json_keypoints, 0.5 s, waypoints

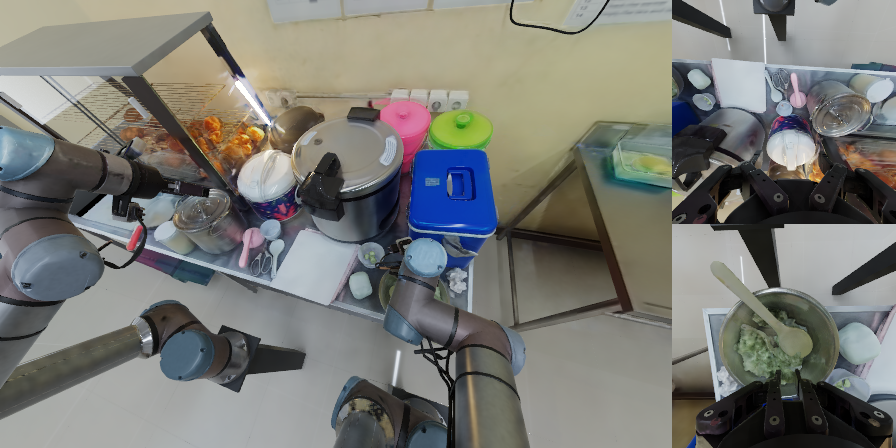R 375 -229 125, 18 -2 -98, 3 100 -2, 24. L 372 378 432, 50 2 -87, -3 100 0, 88. Camera 122 -164 847, 47 27 -84, 29 -95 -14
{"right": {"points": [353.4, -226.0, 242.6, 374.6, -250.4, 125.0, 376.0, -206.7, 124.3]}, "left": {"points": [312.1, 376.0, 536.0, 370.5, 431.7, 432.2, 373.6, 324.2, 431.9]}}

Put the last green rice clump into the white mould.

{"right": {"points": [376.1, -102.3, 235.7, 428.5, -113.3, 126.0, 411.4, -72.9, 122.6]}}
